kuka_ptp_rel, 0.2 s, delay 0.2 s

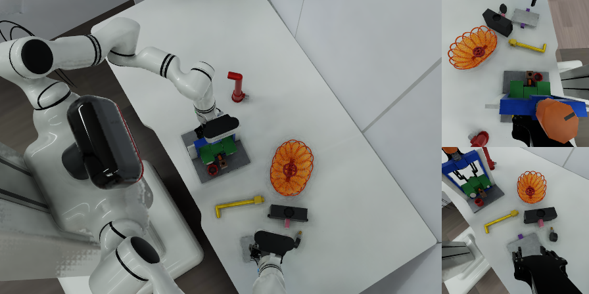R joints 21 53 -152 -90 -74 -28 -223, 273 -328 71, 20 29 -93, 74 -67 -5, 54. L joints -52 -113 121 72 130 84 -138, 304 45 67, -1 -15 -99, -100 10 0, 36. Camera 144 -314 1347, 13 24 -96, 87 -49 -1

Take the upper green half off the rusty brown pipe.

R: PTP_REL {A1 3.77, A2 3.14, A3 1.38, A4 -4.42, A5 -16.24, A6 -6.57, A7 27.08}
R: GRIP(54.2)
L: PTP_REL {A1 -0.18, A2 3.66, A3 0.96, A4 3.18, A5 -3.31, A6 0.68, A7 -1.28}
L: GRIP(0.0)
